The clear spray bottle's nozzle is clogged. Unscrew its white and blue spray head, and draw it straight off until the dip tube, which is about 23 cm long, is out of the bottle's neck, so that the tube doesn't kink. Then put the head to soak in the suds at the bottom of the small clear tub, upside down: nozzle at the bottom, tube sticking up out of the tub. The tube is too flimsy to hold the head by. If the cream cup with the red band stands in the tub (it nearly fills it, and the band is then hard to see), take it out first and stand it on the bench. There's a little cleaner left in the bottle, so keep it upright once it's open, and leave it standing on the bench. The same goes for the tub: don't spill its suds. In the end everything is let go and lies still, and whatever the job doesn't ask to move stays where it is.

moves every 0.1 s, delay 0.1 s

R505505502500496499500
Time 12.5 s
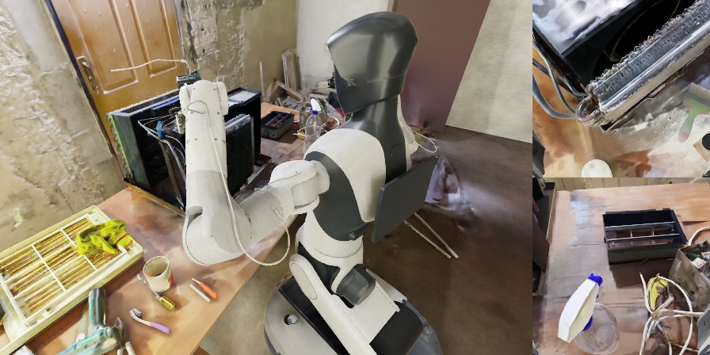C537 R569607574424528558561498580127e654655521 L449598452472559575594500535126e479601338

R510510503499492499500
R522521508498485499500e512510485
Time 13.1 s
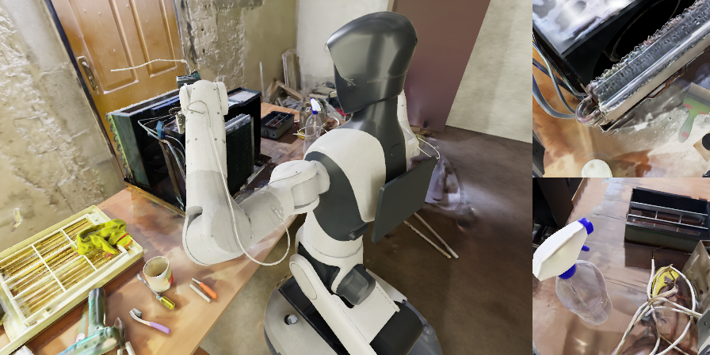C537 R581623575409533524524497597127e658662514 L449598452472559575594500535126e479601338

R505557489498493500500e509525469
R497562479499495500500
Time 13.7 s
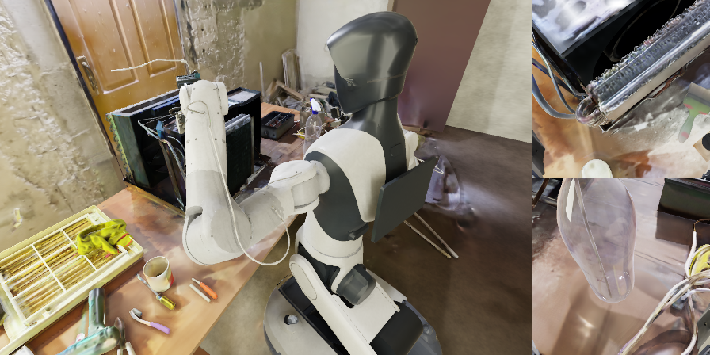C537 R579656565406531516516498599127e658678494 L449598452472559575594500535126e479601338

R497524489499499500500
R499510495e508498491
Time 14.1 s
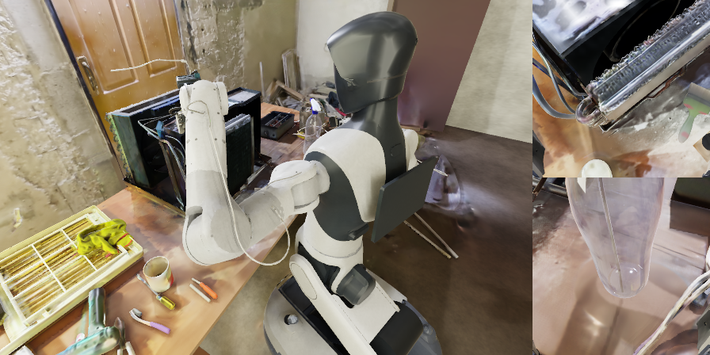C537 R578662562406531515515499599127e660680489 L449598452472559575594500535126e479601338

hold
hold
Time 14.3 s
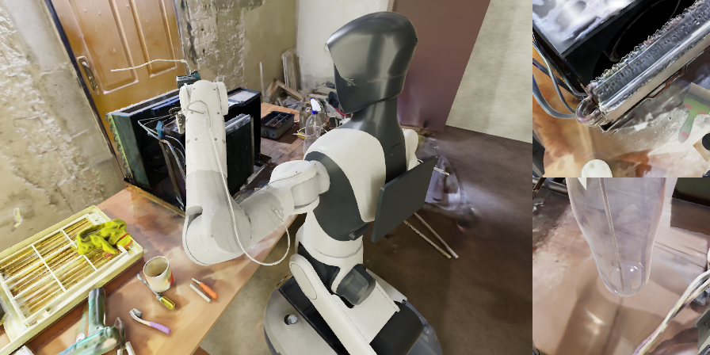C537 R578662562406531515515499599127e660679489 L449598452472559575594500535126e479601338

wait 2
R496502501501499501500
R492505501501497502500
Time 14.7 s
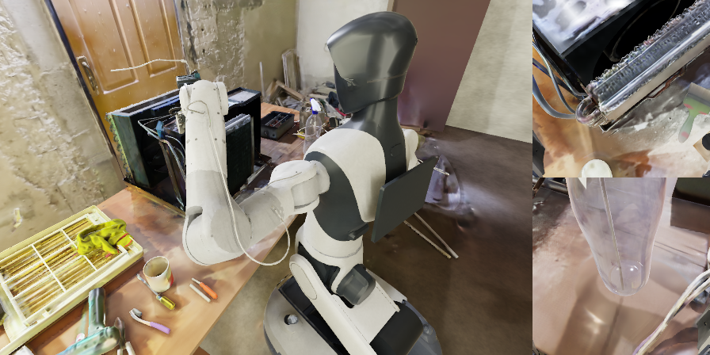C537 R578662562406531515515498599127e660679489 L449598452472559575594500535126e479601338

R483510502501495505500
R477513503501494507500e490505506
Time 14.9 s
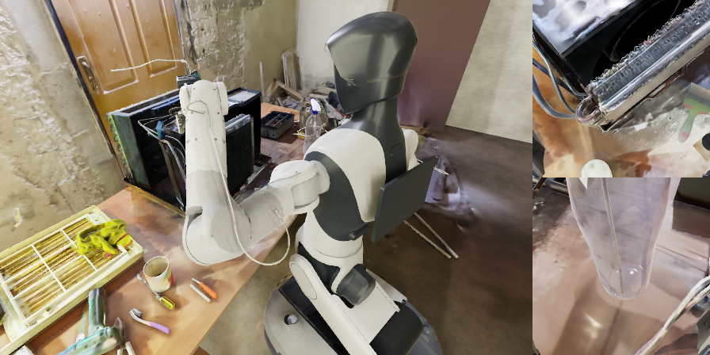C537 R575664563405528512512497599127e658680490 L449598452472559575594500535126e479601338

R469517503501492508500e484507509
R466520504502490508500
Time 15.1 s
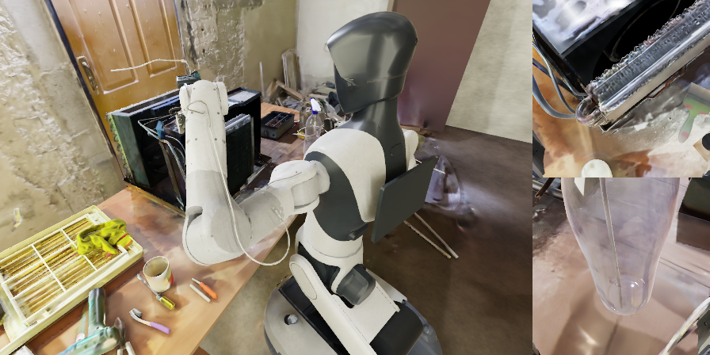C537 R570667564403523507507496600127e657681492 L449598452472559575594500535126e479601338

R468517503501491509500
R472522501501491506500e531456531
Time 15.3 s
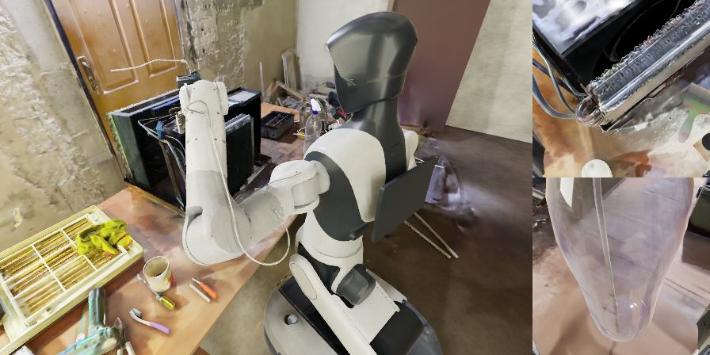C537 R563668565401515503502494600127e659676496 L449598452472559575594500535126e479601338

R479523499500492503500e518467526
R486519500499495501500e506480519
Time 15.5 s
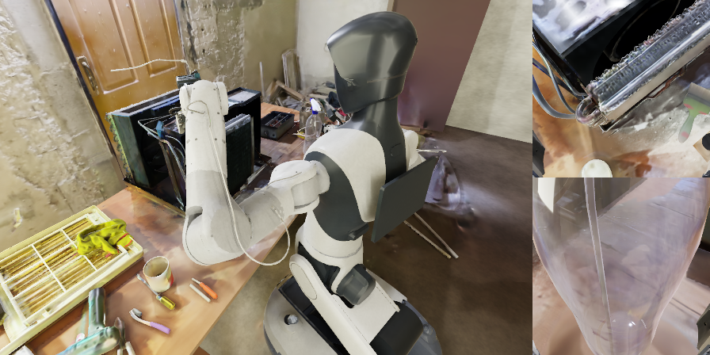C537 R558672565401511497496493600127e663670500 L449598452472559575594500535126e479601338

R493509501
R498503500
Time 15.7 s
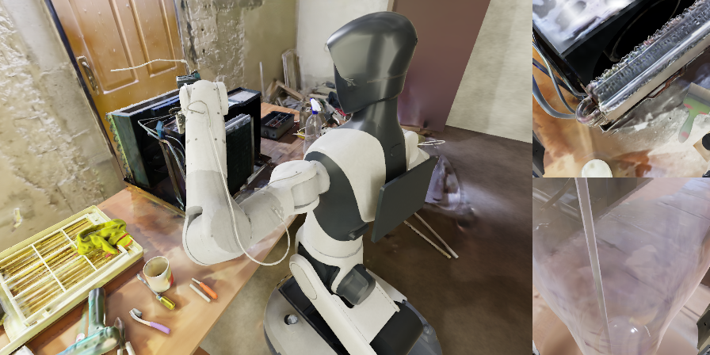C537 R557674565401511495494494600127e664668503 L449598452472559575594500535126e479601338

hold
hold
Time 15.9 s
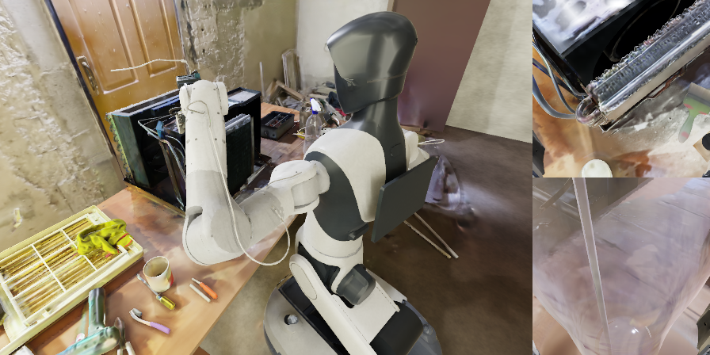C537 R557674565401511495494494600127e664668503 L449598452472559575594500535126e479601338

R500500501500500500460 L500500500500500500460
R500500501500500500460 L500500500500500500460
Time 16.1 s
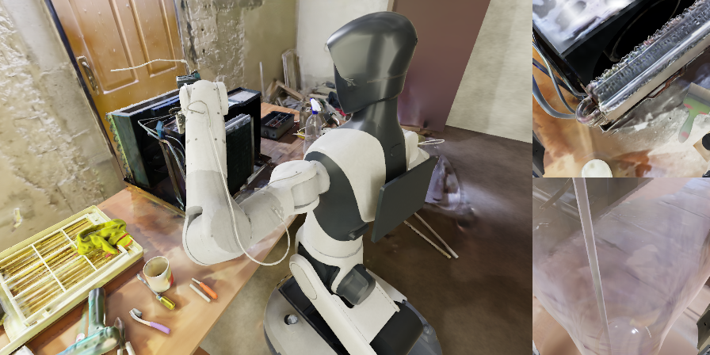C537 R557674565401511495494494600115e664668503 L449598452472559575594500535114e479601338

R500500501500500500460 L500500500500500500465
R500500500500500500460 L500500500500500500484
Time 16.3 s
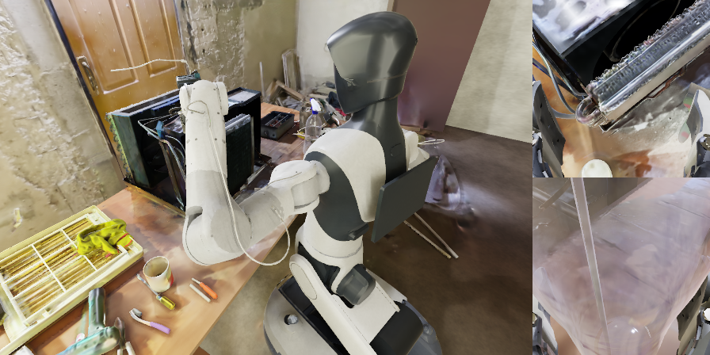C537 R557674565401511495495494600084e664668503 L449598452472559575594500535085e479601338

R500500500500500500460 L500500500500500500494
R500500500500500500460
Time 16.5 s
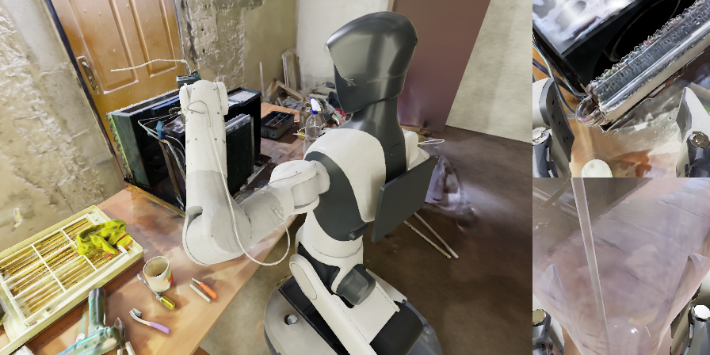C537 R557674565401511495495494600081e664667503 L449598452472559575594500535079e479601338

R500500500500500500460
R500500500500500500460
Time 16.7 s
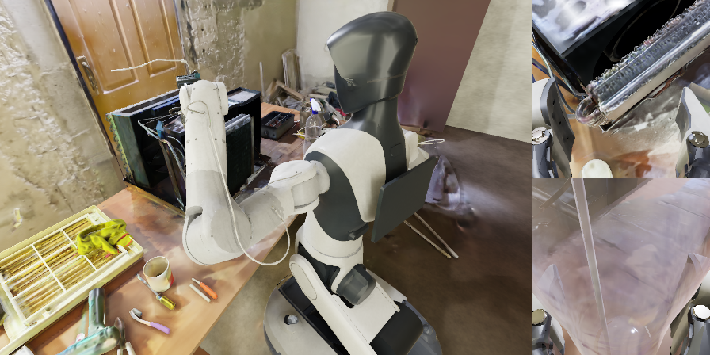C537 R557674565401511495495494600081e664667503 L449598452472559575594500535079e479601338

R499498499500501500490 L507500504501503500500
R498496499500502500490 L514500509502505500500
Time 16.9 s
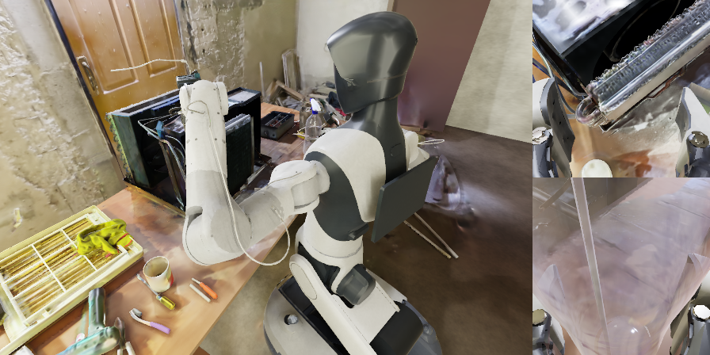C537 R557674565401511496495494600081e664667503 L450598452473559576594500534079e479601338

R495492495500508500490 L529501518505510500500
R493490493500514500490e521488484 L541502525506515500500
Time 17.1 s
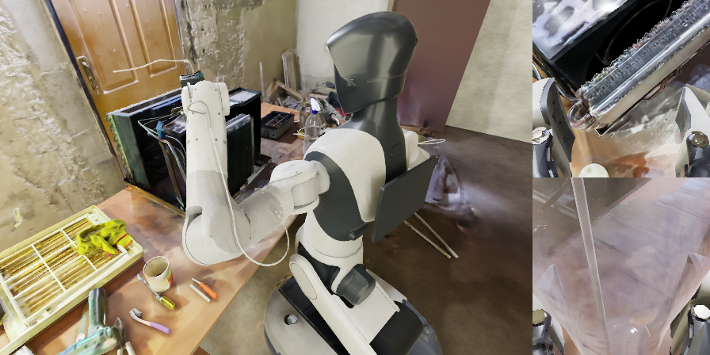C537 R556673566401512502501494600081e666666501 L455597456478556580596498528079e478601339

R489491484500520501490e521497471 L552504531507519501500
R486494480500525500490 L559503536509522501500
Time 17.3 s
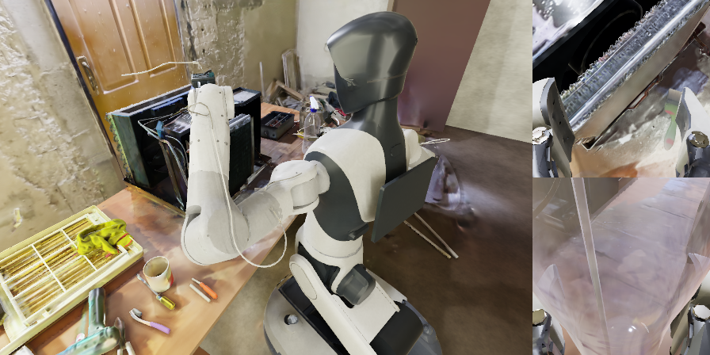C537 R554671565402511518517493598081e669667496 L465598462488551585599498515079e476603340

R485495475500528500490 L562505537509523500500
R484494475500529501490 L561506537510523500500
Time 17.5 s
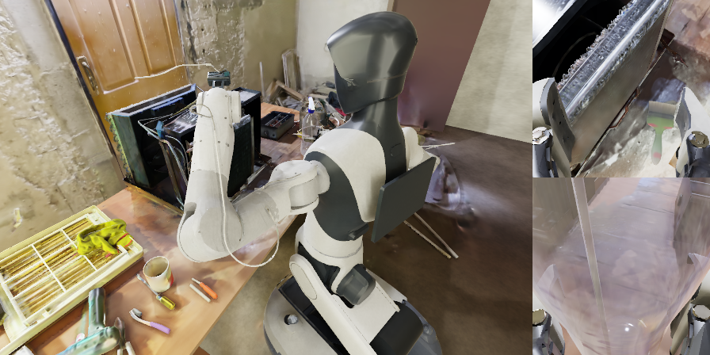C537 R552670561409512539538492592081e670670489 L477598470502545589600498499079e472604344

R482498472499529502490 L559512539511522499500
R480501471499528502490 L556518541512520496500
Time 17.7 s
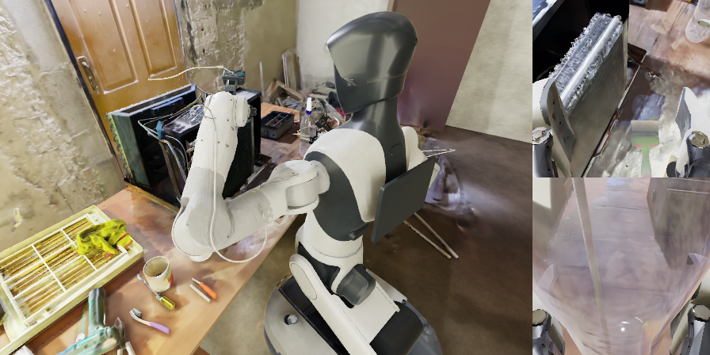C537 R550671558421512560559491580081e666676483 L488599479516536592599500483079e466607350

R480503472498525503490 L552526543514519493500
R480505475498523503490 L549531544515519492500
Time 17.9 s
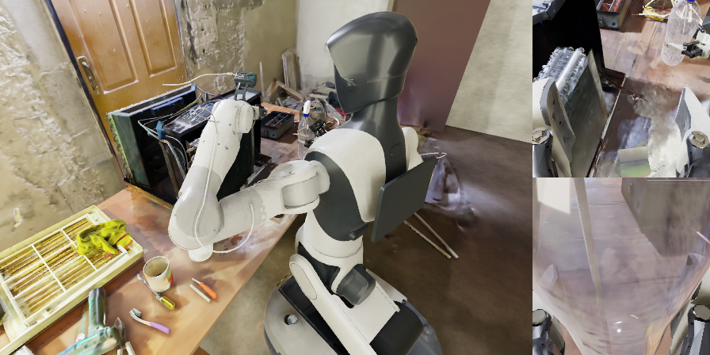C537 R547671553435511575575492566081e659682480 L498602488529524593596500470079e461612358

R483507480498517502490 L547536544514518491500
R484508484498511502490 L546536545515518489500
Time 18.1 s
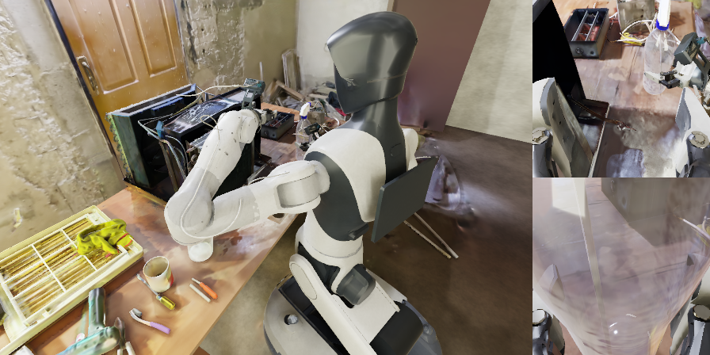C537 R544673549447511584584493554081e651688479 L508608498541512590591501458079e456620369

R492507492499506501490e476514477 L541534544513516489500
R495506496e485509476 L537533543511513490500
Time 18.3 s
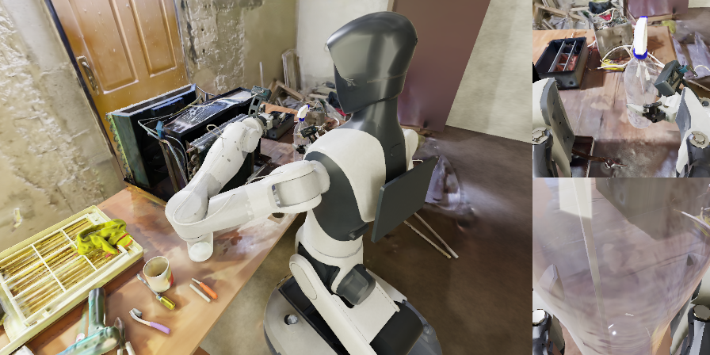C537 R542674547451510586586493550081e646691475 L517614507553498585585500447079e454630382

R501504500 L532528541510509491500
R502502501 L529527539509506491500
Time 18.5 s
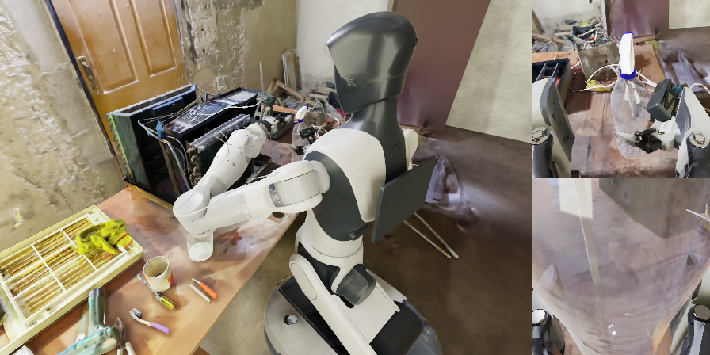C537 R542674547451510586587494550081e644692472 L523619516558488581581501442079e456639393

R501502500 L523522534507504493500
R501502500e494503488 L519520529504503494500
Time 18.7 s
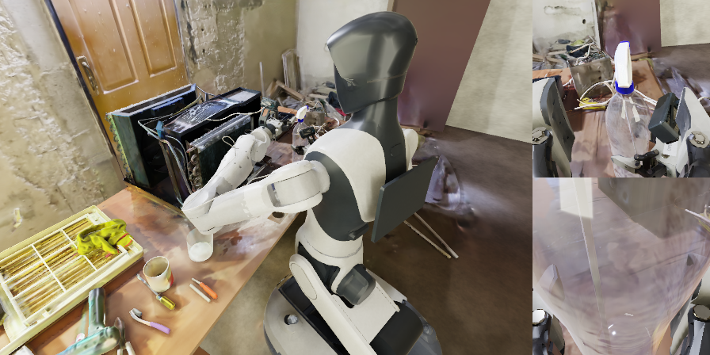C537 R542674547451510587587494550081e644692471 L528623523560480578579500439079e459646401

R501502500e494503486 L512512520503502496500
R501502501 L509509513502502497500
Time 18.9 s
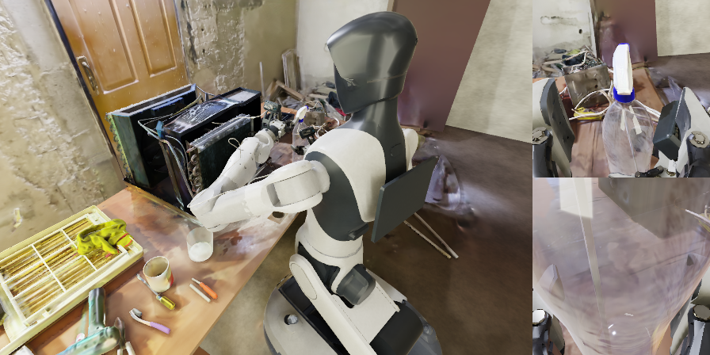C537 R542674547451510587587494550081e643692470 L531626527560476576578500438079e461649407

L504505507
L502503502
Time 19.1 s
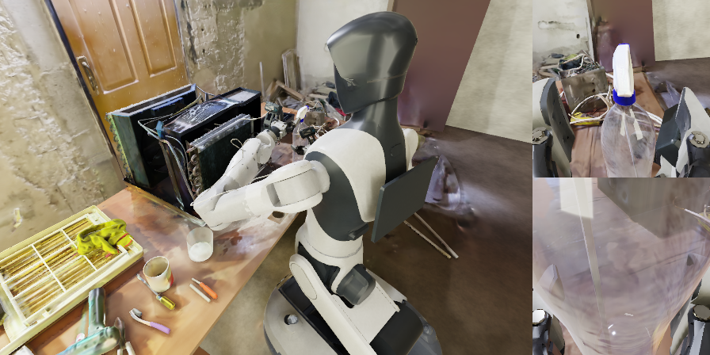C537 R542674547451510587587494550081e643692469 L532627529561475575578500437079e462650408

hold
hold
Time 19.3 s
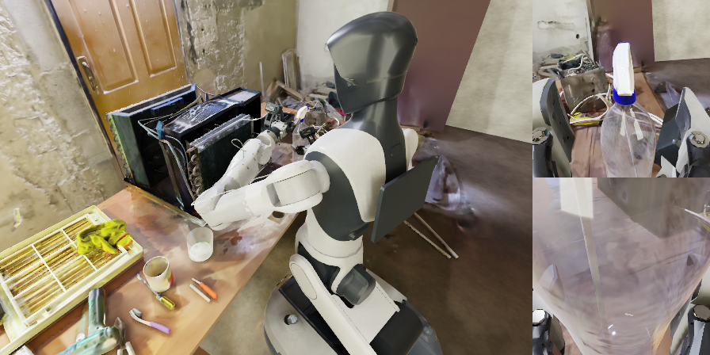C537 R542674547451511587587494550081e643692469 L532627529560475575578500437079e463651409

hold
hold
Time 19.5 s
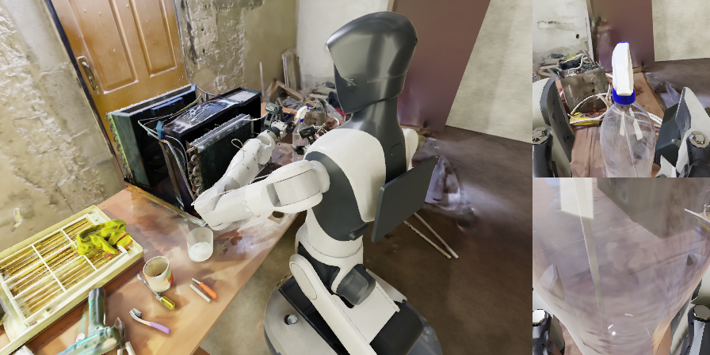C537 R542674547451511587587494550081e643693469 L532627529560475575578500437079e463651409

hold
hold
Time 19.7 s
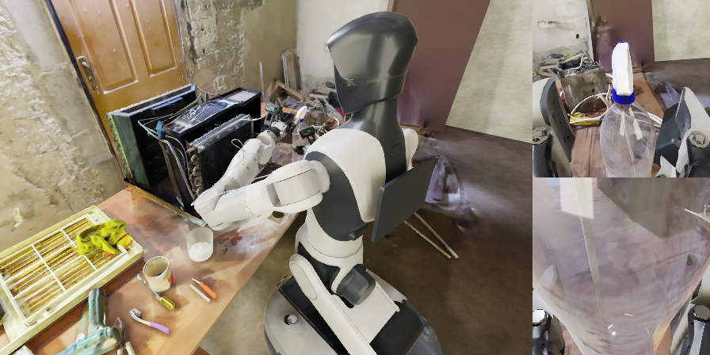C537 R542674547451511587587494550081e643693469 L532627529560475575578499437079e463651409

R500501500500500500540
R500501500500500500540
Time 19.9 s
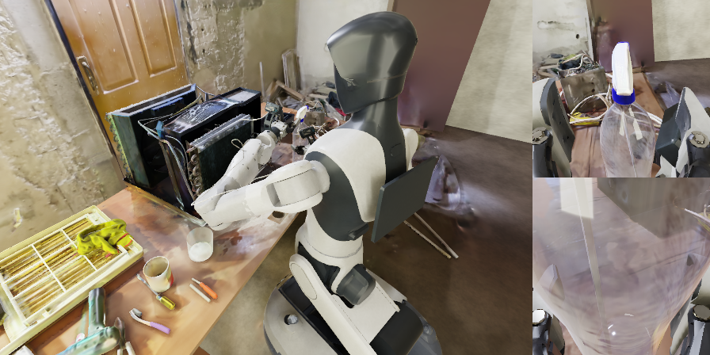C537 R542674547451511587587494550086e643693469 L532627529560475575578499437079e463651409

R500500500500500500540
R500496500501500500520
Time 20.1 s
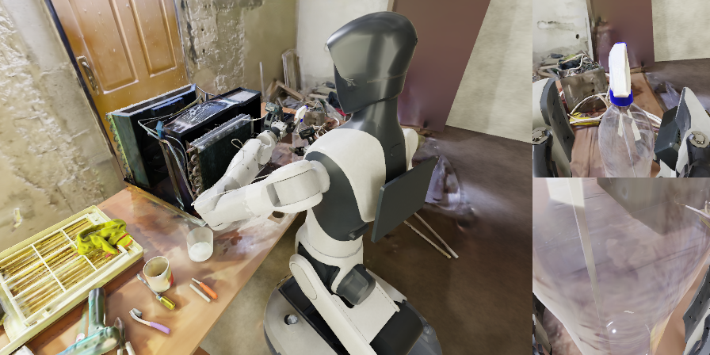C537 R542675547451512587587494550121e643693468 L532627529560475575578499437079e463651409

R500497500501500500506
R500497500
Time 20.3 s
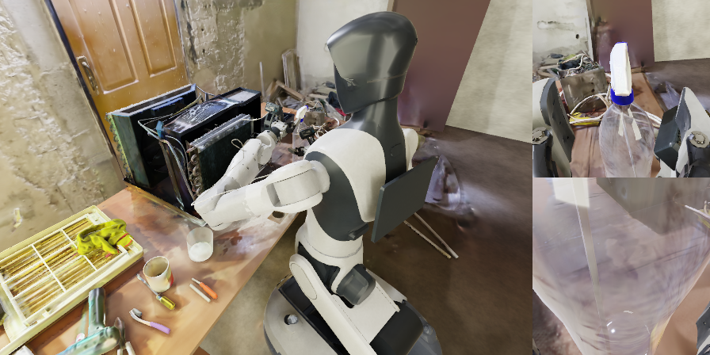C537 R542675547451512587587494549126e643693468 L532627529561475575578499437079e463651409

R500498499
hold
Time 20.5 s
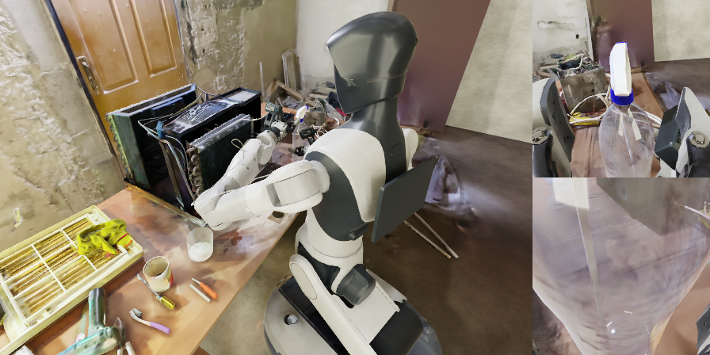C537 R542675547451511587587494549126e643693468 L532627529561475575578499437079e463651409

R499500499500496500500
R499501499500492500500
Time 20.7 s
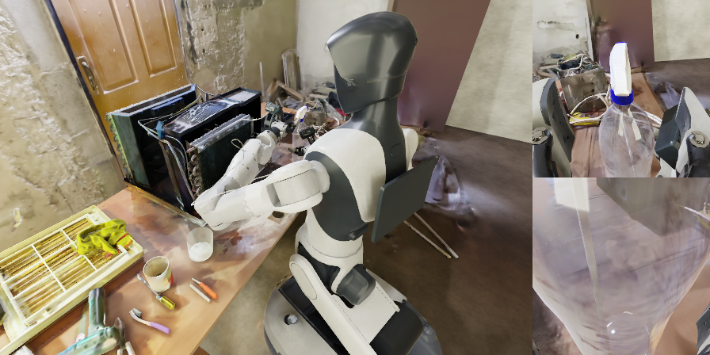C537 R541675547449511585585494552126e644692469 L532627529561475575578499437079e463651409

R501502499500484500500
R501504498500478500500
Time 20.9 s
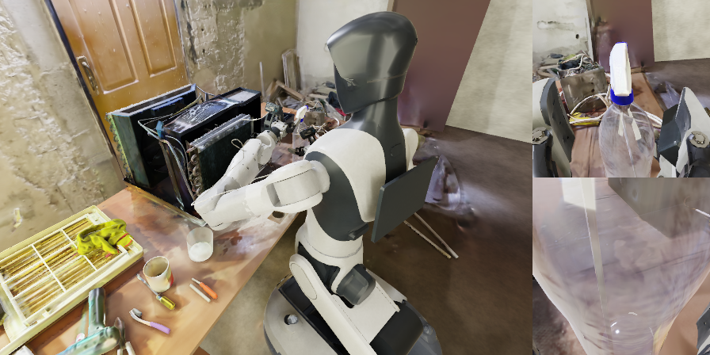C537 R540675546439512578578496562126e650689471 L532627529561475575578499437079e463651409

R504504500502472499500
R503505499501468499500
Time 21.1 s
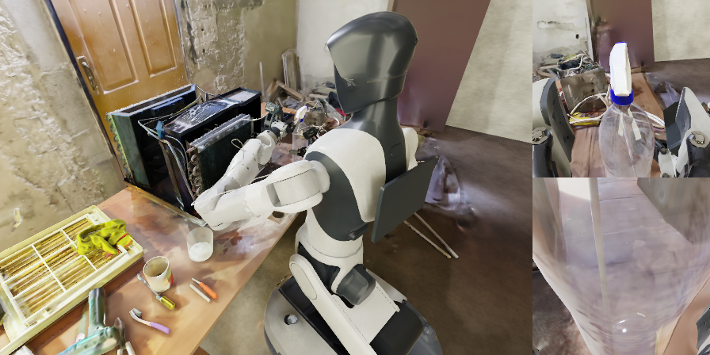C537 R539676544423511563563496578126e659684475 L532627529561475575578499437079e463651409

R505506502501468498500 L504501505502500498500
R504506502501467498500 L507502509505500496500
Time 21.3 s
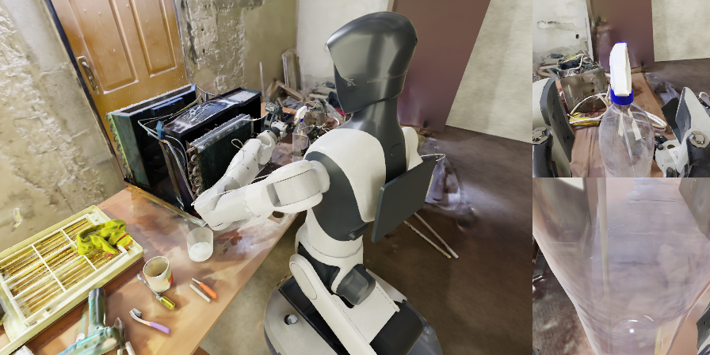C537 R539676543409511541541496591126e665677482 L533626529560473575578500437079e463652410

R504506502501467498500 L513506516507499493500
R504505504501467499500 L516507521509499492500
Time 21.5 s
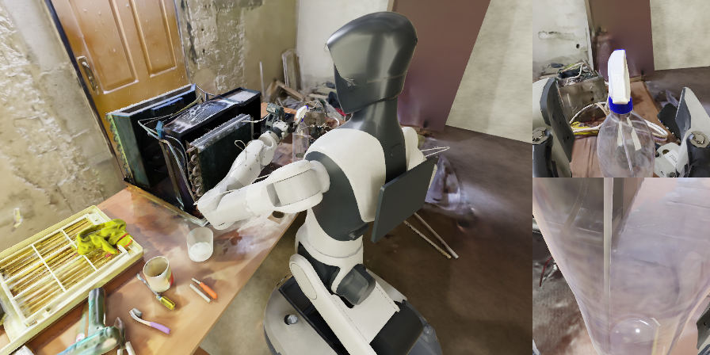C537 R540678541402512516516496599126e668672490 L535626532559465573578500437079e467655414

R503505504500467499500 L519511524509500492500
R502506503499467498500 L517513525508500492500
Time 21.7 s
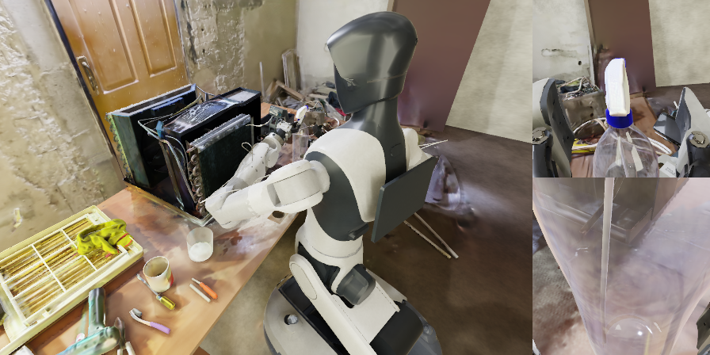C537 R541679540401512490490496599126e665669499 L539628536557456570578501437079e472658419

R501504503499471499500 L514514520504500494500
R500502504500475500500e481423573 L510513515502500497500
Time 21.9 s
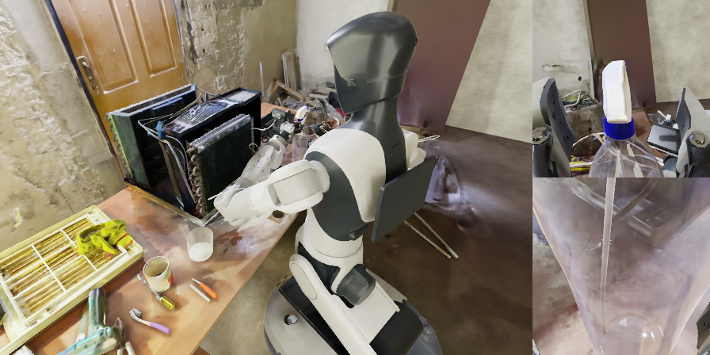C537 R540679540406510468468497595126e661664509 L542630540555451568578500437079e477661424

R503507502500481497500e482419562 L505508510
R507507502500483497500e477424552 L504506507501499499500
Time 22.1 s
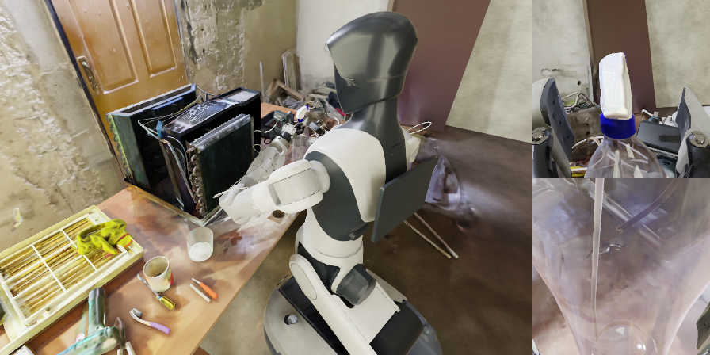C537 R538678538409509459459497591126e657656518 L544632542554450567578500437079e479662426

R513508508500489496500e483439537 L502502504
R516508512501493496500e490453524 L500502502
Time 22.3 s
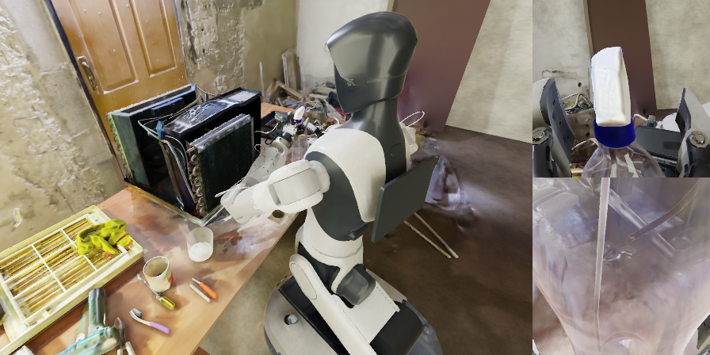C537 R537679537413509452452498588126e654649524 L544632543554449567578500437079e480662427

R516506514502497496500e495468514 L499501502
R511504511502500497500e499483506
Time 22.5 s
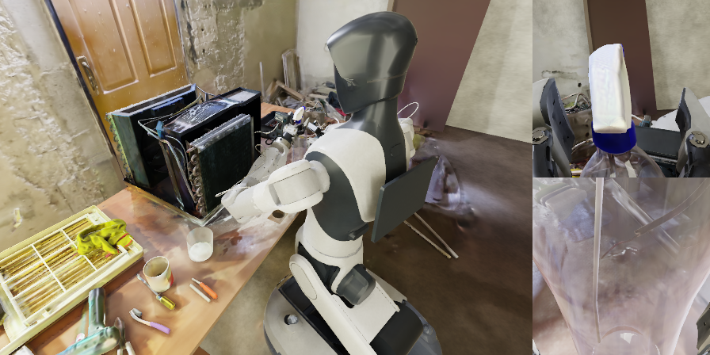C537 R540680539414511450449498586126e653643527 L544632543554449567578500437079e480662427

R504502504
hold
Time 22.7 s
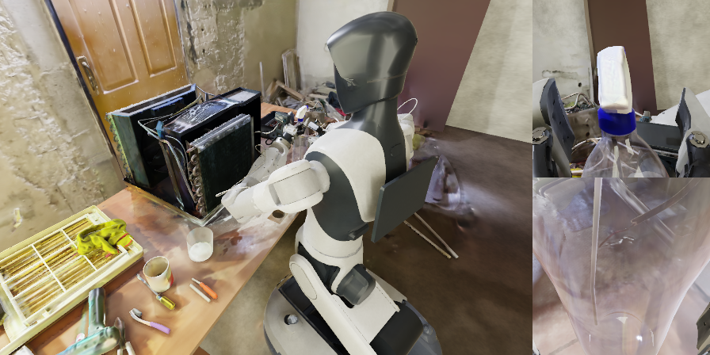C537 R541680540414512450450498586126e653641528 L544633543554449567578500437079e481662427

hold
hold
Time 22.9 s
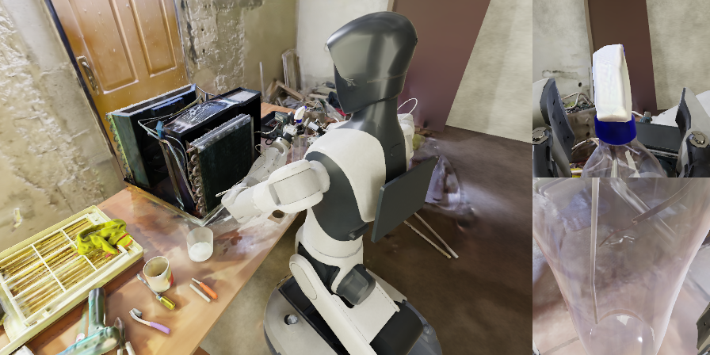C537 R541680540414512450450498586126e653641528 L544633543553449567578500438079e481662427

hold
hold
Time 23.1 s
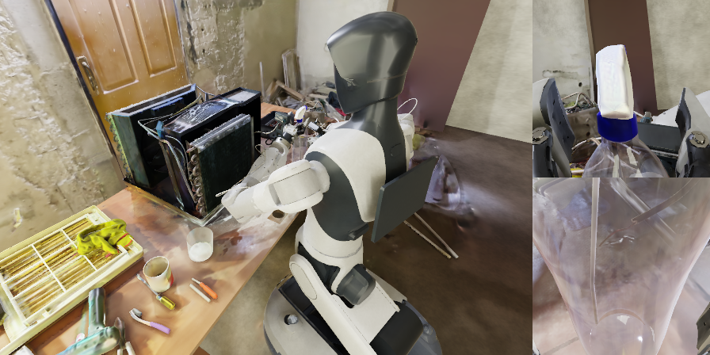C537 R541680540414512450450498586126e653641528 L544633543553449567578500438079e481662427

hold
hold
